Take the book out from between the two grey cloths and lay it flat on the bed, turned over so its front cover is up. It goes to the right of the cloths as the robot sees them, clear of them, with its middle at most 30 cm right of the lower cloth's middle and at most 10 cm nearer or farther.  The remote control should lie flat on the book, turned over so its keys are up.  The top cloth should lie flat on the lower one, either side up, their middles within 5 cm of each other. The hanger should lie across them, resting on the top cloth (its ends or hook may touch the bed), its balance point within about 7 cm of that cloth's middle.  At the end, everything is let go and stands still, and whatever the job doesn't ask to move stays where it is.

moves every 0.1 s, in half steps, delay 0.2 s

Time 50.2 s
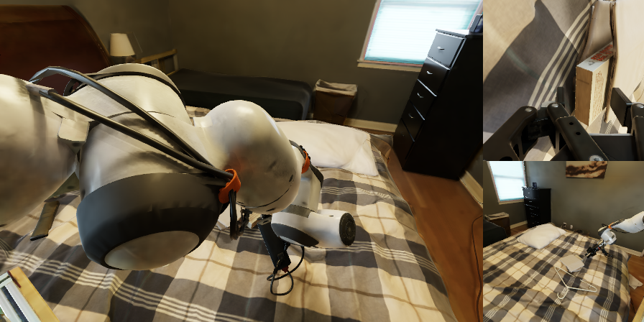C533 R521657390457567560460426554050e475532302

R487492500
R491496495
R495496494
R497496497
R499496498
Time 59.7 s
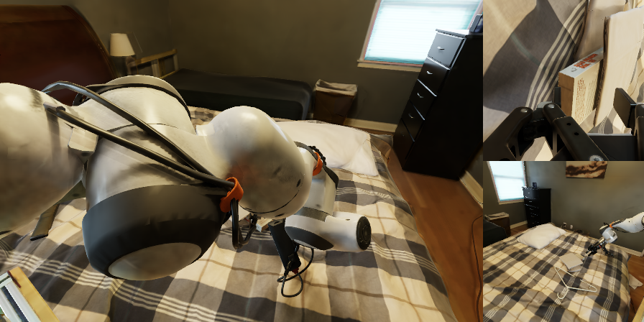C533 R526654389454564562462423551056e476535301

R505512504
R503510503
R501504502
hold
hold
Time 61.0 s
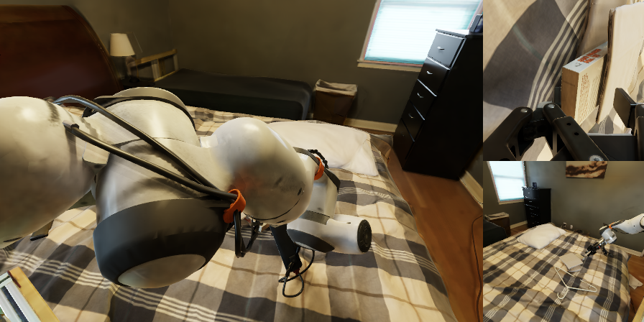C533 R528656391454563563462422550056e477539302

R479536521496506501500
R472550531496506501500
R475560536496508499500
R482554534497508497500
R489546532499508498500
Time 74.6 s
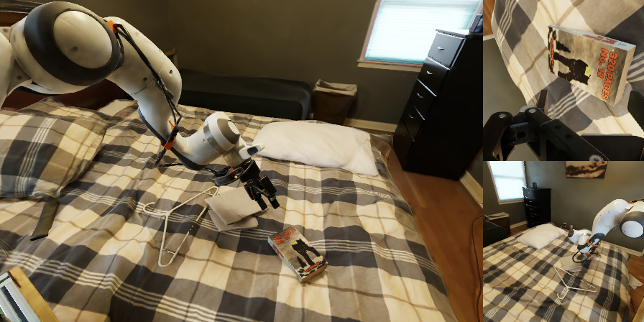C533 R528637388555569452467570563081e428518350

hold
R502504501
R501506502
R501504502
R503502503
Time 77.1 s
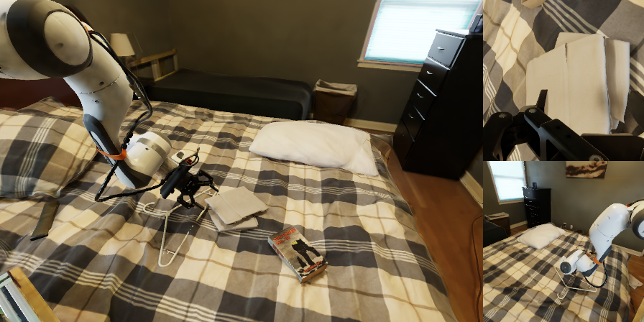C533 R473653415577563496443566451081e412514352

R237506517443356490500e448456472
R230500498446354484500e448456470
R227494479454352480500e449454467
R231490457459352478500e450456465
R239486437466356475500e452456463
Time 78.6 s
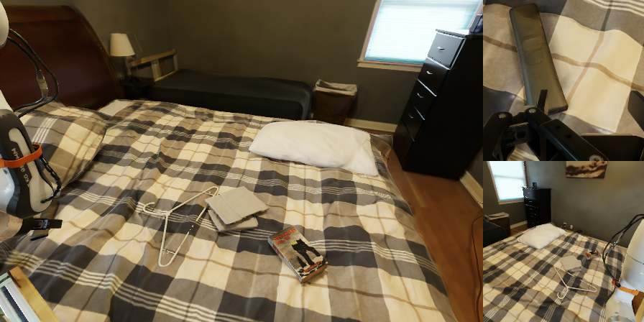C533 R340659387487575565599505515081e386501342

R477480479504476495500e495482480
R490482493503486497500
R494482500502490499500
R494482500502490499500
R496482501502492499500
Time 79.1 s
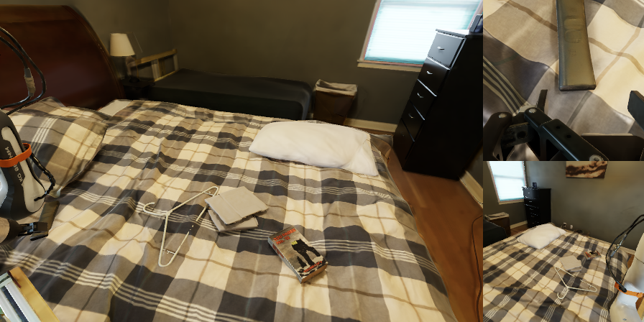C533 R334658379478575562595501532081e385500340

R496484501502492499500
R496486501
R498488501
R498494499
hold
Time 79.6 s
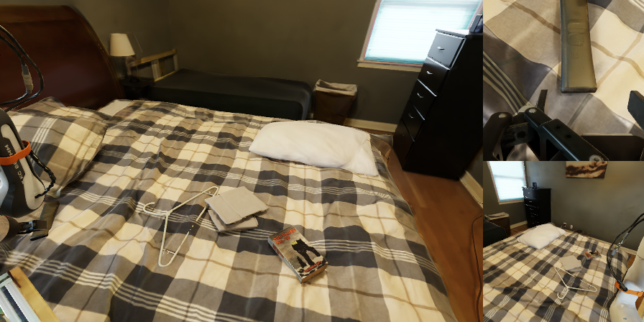C533 R333656379476575562593500536081e385499339

hold
R502504501
R502504501
R501504502
R501504502
R501504502
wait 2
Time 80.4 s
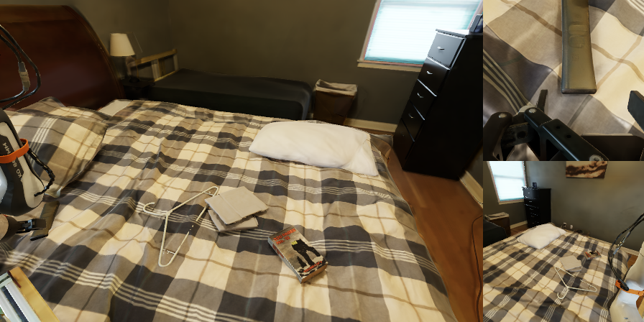C533 R333655379476575562593500537081e385498338

R498504499
R498504499
R491526518
R484550535
R481562542
R477582552
R474592555500498500500
R474588553
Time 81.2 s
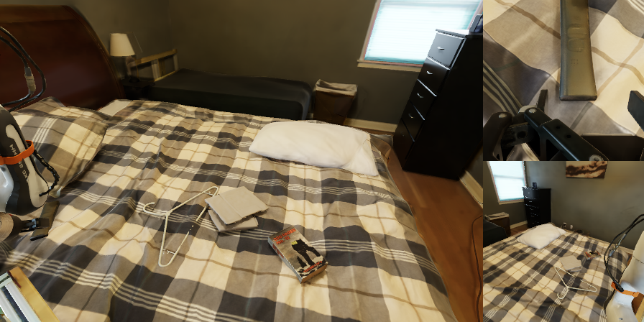C533 R332659383476574562593500536081e384501341

R479576542
R483562530e505566547
R486542521e509548534
R489526516
R494514513
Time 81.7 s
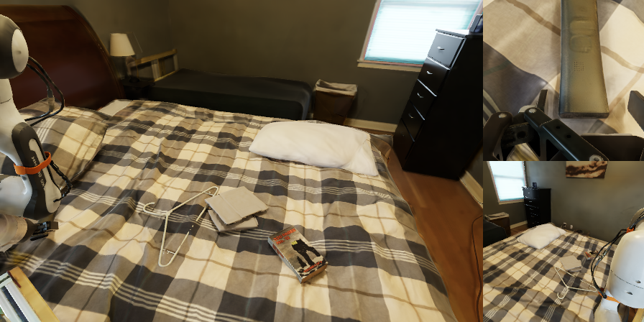C533 R329670390475575561593500537081e383512350

R497508512
R497504510502502501460
R498504506502502501460
R499504504500502500460
R500504500500500500460
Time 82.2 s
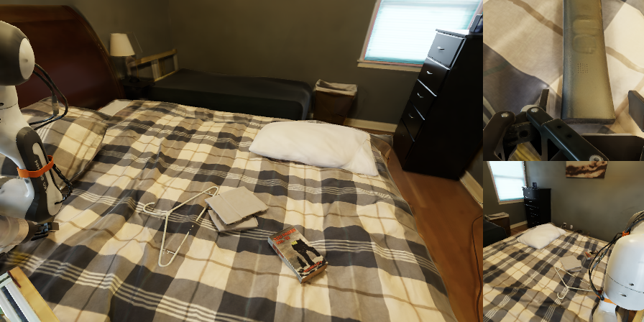C533 R328672391475575562593500538073e383515352

R500502500500500500460
R501496496500500500460
R501496496500500500460
R501496496500500500460
R501496496
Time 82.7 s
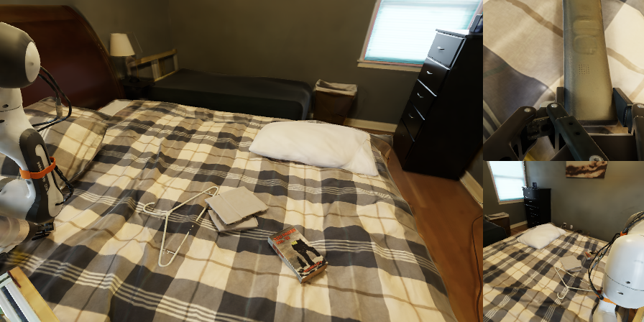C533 R328673392475575562593500537051e385516353

R501496496
R501496496
R501496496
R501490496
R501484496
R497482476
R492480456
R488480440
R489478432
R489466430
R490454435
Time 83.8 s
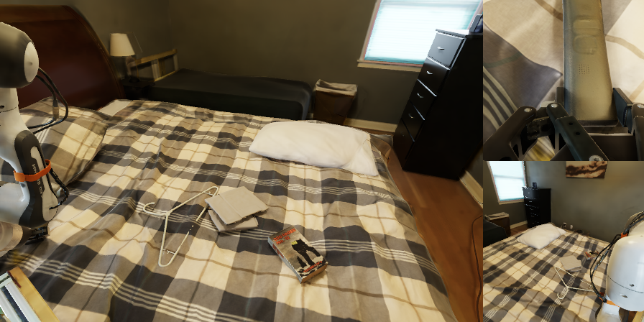C533 R326673386474575561592501539051e384515352

R494416455
R499384475504504499490
R505356491506504500490
R509342496
R512336493
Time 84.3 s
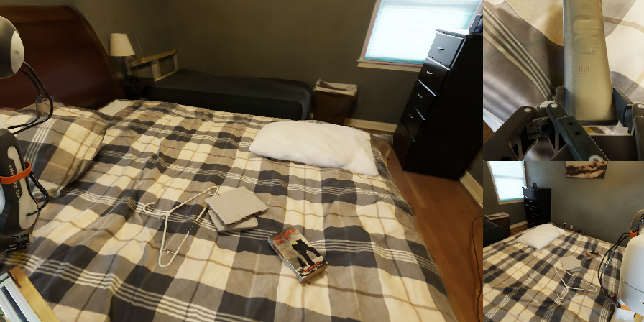C533 R323666375474575560592501538051e383509347

R517336492
R519376493
R518416495
R516454494
R512476495
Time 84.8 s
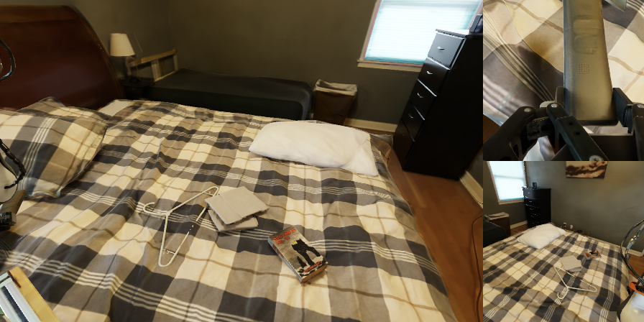C533 R322643375474574562592500539051e384491329

R505486497
R499490502
R496492505
R497496503
R497498503
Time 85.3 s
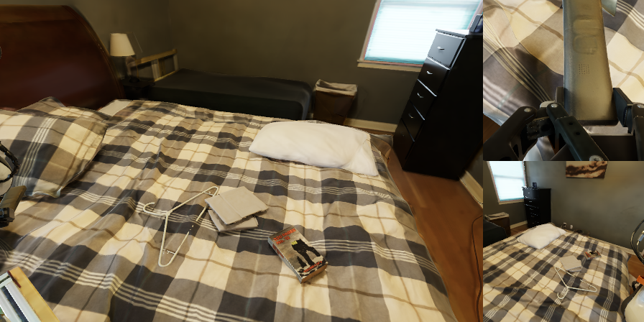C533 R325639374475574562593500537051e385487323

R498500501
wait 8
R498500506500502500490e499502504
R503500520499508502490e500504508
R509500540500520508490e502508513
R523500565500534513490e506512523
R538502590501548519490e509516532
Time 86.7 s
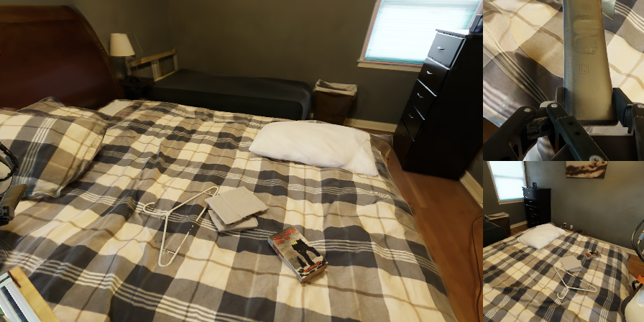C533 R324638375476574563594501535051e385486322

R554506614502562523490e512524543
R575512636504576528490e515530554
R597518653508588531490e518538566
R623526663509598534490e521546573
R653532669512606537490e525552580
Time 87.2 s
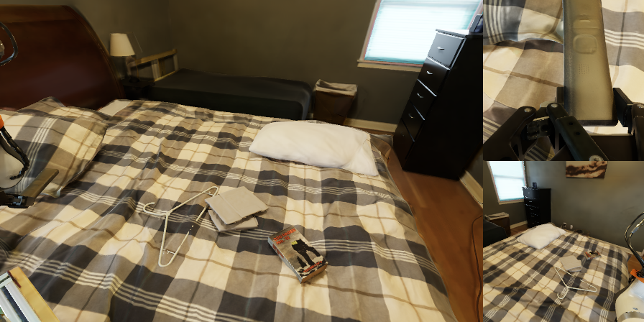C533 R333634393488571570599515501051e387487325

R682536668518614539490e528558581
R715538663522620538490e532562584
R744540650529626538490e536568583
R679540600522590523490e527556566
R698540585527592520490e529560567
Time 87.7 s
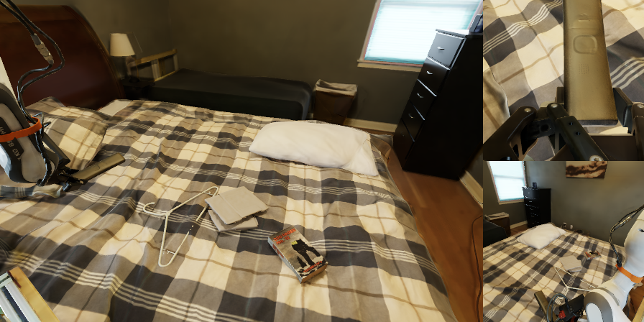C533 R364634425523564573569542441051e392493334

R731540571536606521490e531564565
R788536563546624522490e536572569
R723536542534592512490e529562556
R741536522537596509490e536568556
R765530498546606505490e540574557
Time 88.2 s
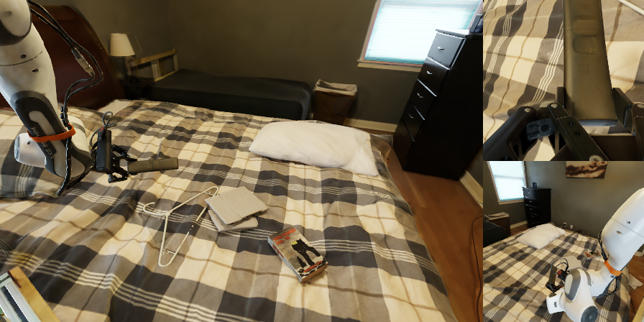C533 R406635442558557558510566425051e398501343

R705528489535584500490e528562548
R731524471543590496490e536570548
R755518445553602490490e540578549
R700518450539580486490e529566542
R718514430545586482490e538574542
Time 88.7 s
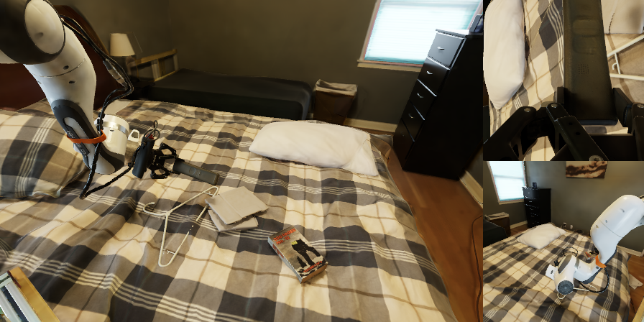C533 R449634443581550531466583455051e405508349

R729508406553596476490e544582542
R753496376563610468490e548590541
R687504402543580473490e540578535
R679500392545580467490e542582533
R670492374550586458490e543586531
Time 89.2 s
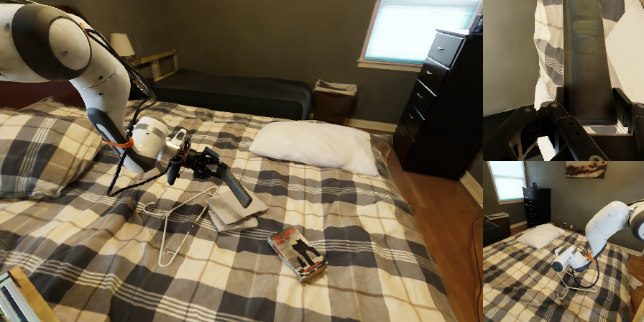C533 R492630429592539494462592514051e412517353

R677480351556596450490e545592530
R672476344558594444490e551596525
R656476343555590439490e554598522
R632476349551584438490e553598518
R605478360546578436490e550596515
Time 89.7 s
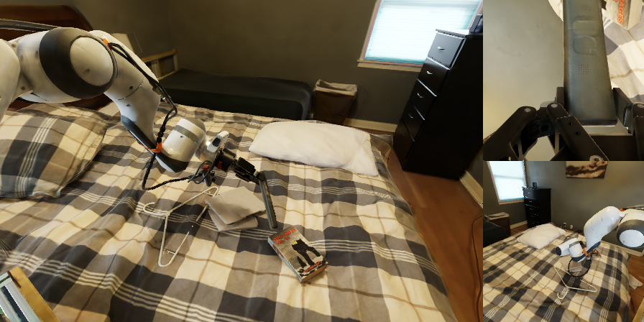C533 R525623406586529457504579562051e420526356

R581480372541572437490e545594511
R563484385536566440490e543592508
R549488397529560444490e540588505
R538490407523554448490e539584503
R528494419520548454490e535580502
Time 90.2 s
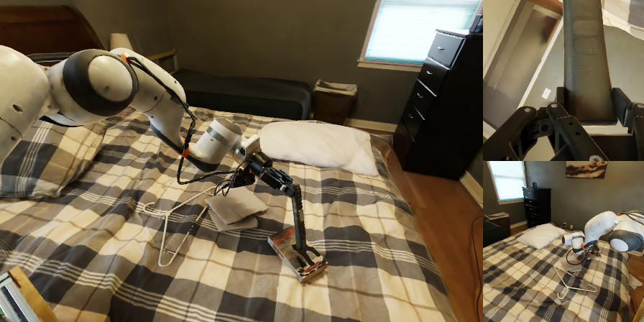C533 R545615383568523430559540571051e429536357

R519498428514542458490e532574499
R510502436509538463490e528568498
R503504447505532470490e525562499
R499508454500526477490e521556498
R494510463496520486490e515548498
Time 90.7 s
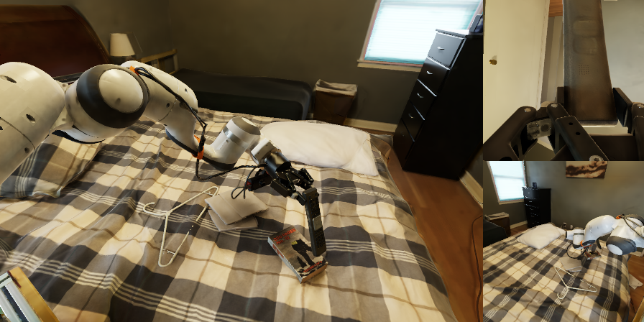C533 R552611372555522419582507557051e434543356

R491512468492516493490e513542500
R488514471488512497490
R488514471487510500490
R488514471485510500490
R488512471485510502490
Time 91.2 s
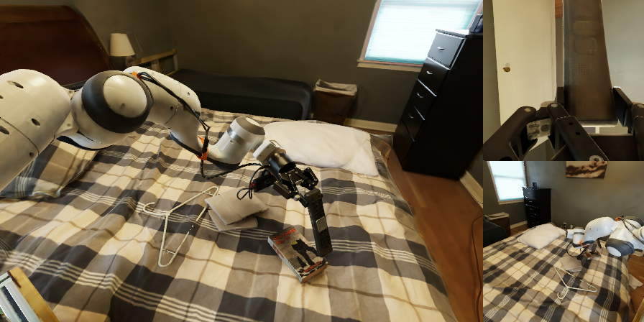C533 R553611371552522417585497553051e435546356

R491512474487508500490
R495508482491506502490
R498502491495504503490
R501494498
R499492502
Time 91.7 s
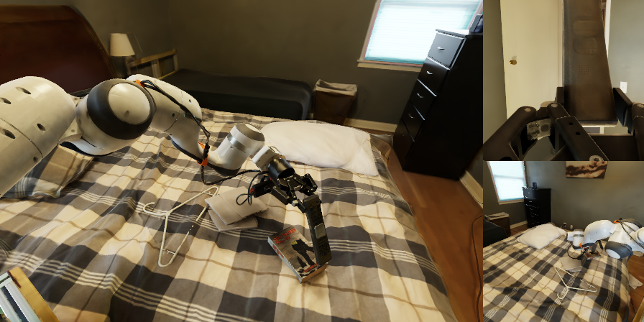C533 R551613367549517414587499549051e436549356

R499492502
hold
hold
R497500497
R497500497
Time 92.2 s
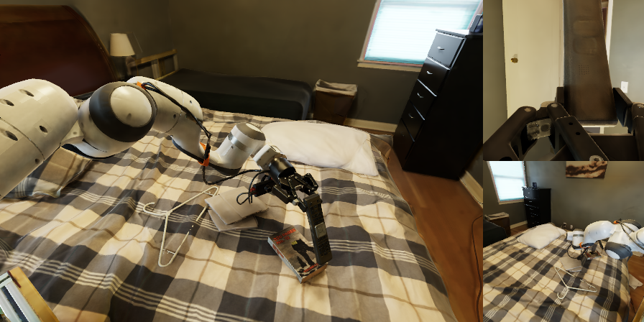C533 R551613367548517414587500549051e436550356

R497500497
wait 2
R496524501
R492548506
R490570512
R493584517
R492584527501498496490
R491578537505498497490
R485572552516500503490
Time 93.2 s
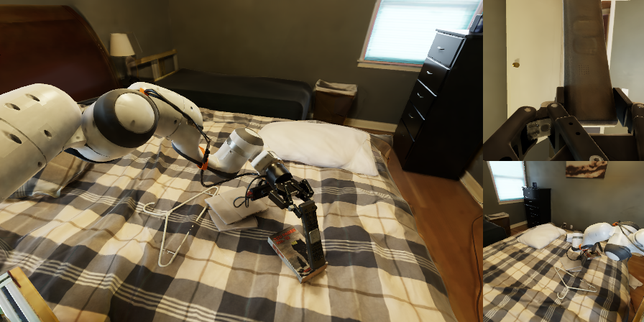C533 R549620368547519414587503548051e437554356

R477568564525500507490
R475568570532500511490
R472576573537500515490
R475590570541500518490
R477602566544500519490
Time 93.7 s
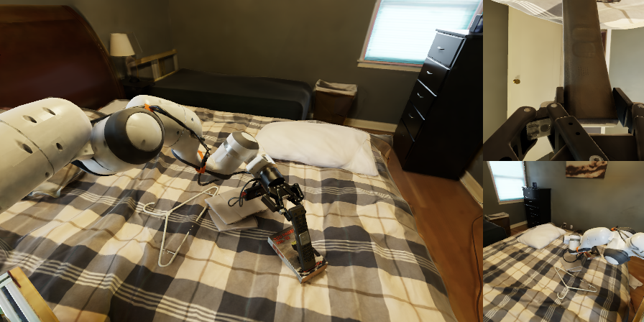C533 R544631376546529416587502548052e438561355

R483612560546498520490
R485620552548498520490
R491620539546500520490
R495616526542502519490
R497602516537502515490
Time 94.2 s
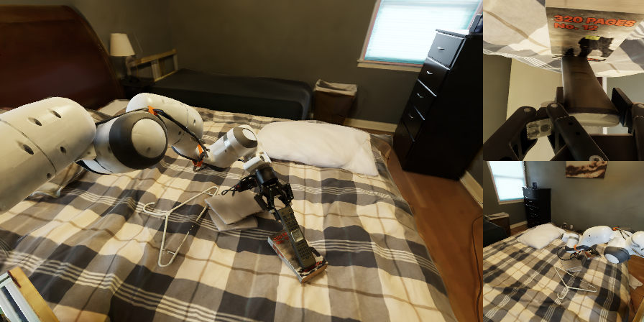C533 R539644387541553425587503549052e440561354

R495590509532502513490
R494566505522502509490
R493544502515502504490
R491532502510504501525
R492526500508504500525
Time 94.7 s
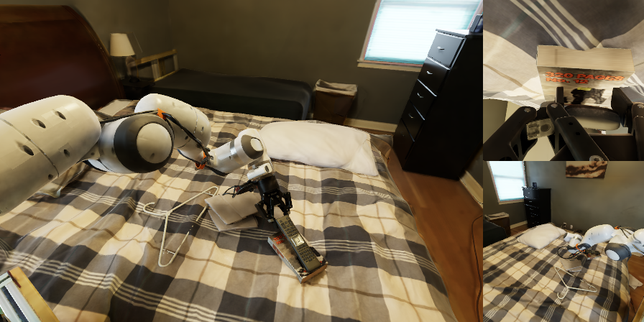C533 R539657389536568436587502550052e443559352

R492524500508504500525
R494522500506502500518
R496516499504502499508
R498508499
hold
